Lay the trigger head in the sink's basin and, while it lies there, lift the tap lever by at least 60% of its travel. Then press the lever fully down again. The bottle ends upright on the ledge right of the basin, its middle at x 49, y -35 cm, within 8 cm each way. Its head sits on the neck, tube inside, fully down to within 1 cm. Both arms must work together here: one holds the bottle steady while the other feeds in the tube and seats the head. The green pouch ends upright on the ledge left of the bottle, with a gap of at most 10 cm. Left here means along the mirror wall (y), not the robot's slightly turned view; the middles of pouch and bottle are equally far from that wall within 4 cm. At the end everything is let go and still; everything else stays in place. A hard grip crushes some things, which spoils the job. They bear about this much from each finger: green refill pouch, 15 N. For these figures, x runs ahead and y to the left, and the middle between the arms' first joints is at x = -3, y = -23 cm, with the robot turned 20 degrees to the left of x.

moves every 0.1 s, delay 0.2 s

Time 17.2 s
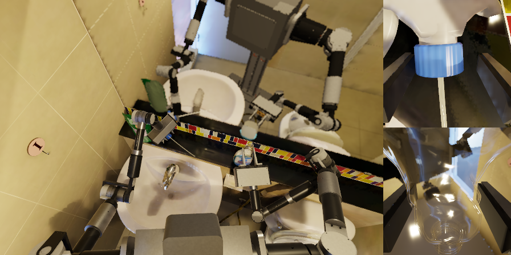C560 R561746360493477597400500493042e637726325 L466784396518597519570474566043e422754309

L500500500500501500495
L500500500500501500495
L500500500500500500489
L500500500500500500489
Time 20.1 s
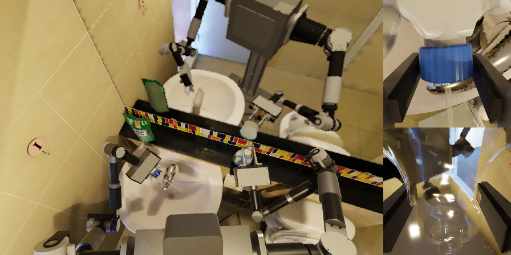C560 R561746360493478597400500493042e637726325 L452783336542591494563476574033e405776279

L488501464497500500500e492506476
L495501486e497502490
L499501497
hold
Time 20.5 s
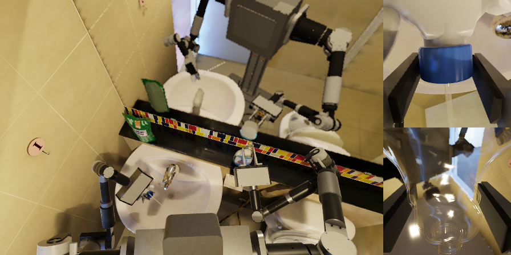C560 R561746360493478597400500493042e637726325 L446783314543589488563480575033e400781264

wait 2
L502505503499497501500e501500498
L508520510497489503500e503502491
L514539517496480507500e506504481
L516557519495474510500e508505473
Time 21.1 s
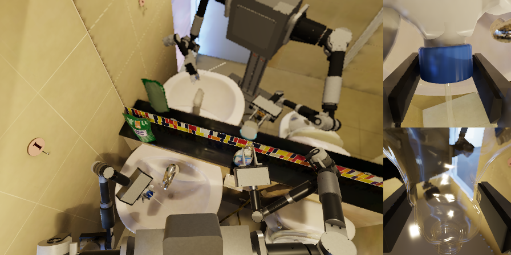C560 R561746360493478597400500493042e637726325 L446785316543590490559481578033e401782263

L514569517496472513500e510504468
L510574512499472515500e510503465
L506571507502476515500e509502465
L503562501504481513500e508501468
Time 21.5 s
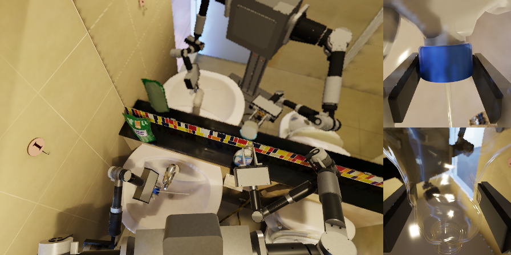C560 R561746360493478597400500493042e637726325 L451810326530595501526491596033e404783252

L502546498504486510500e507500475
L501527497502493506500e505500485
L501510498e502500494
L501502499
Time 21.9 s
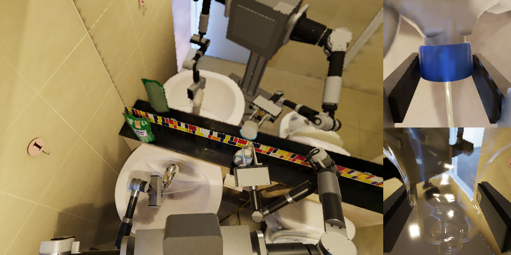C560 R561746360493478597400500493042e637726325 L452833327511599510501489599033e408784241

hold
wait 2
L500506500e499500498
L501517502e498500497
L501519502e498500497
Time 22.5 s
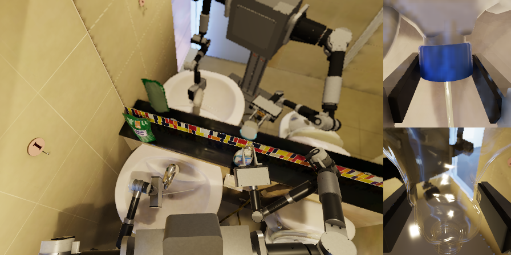C560 R561746360493478597400500493042e637726325 L452835327510599511500489599033e408784240

L500510500e499500498
L499503500
L500500500
hold
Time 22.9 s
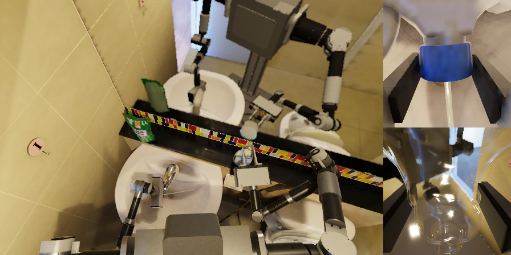C560 R561746360493478597400500493042e637726325 L453840328511599511500489599033e408784240

hold
L500501501500500500514
L500501501500500500508
hold
hold
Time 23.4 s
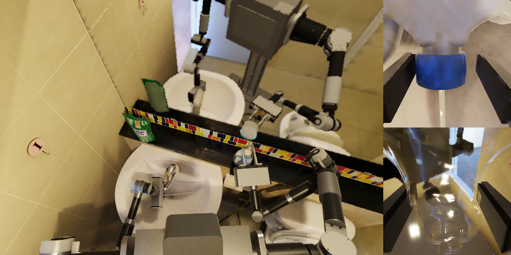C560 R561746360493478597400500493042e637726325 L453840328511599511500489599042e408784240

L500494500
L500488499
L501486499
L501486499
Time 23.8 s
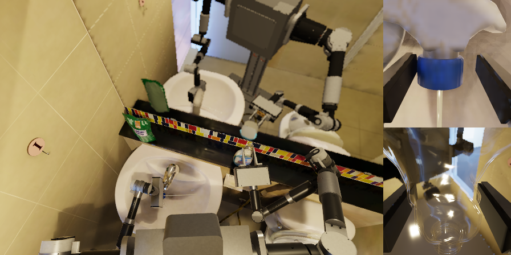C560 R561746360493478597400500493042e637726325 L453839328510599511500489599041e408784240

L501492499
L501492499
L501488498
L502486499
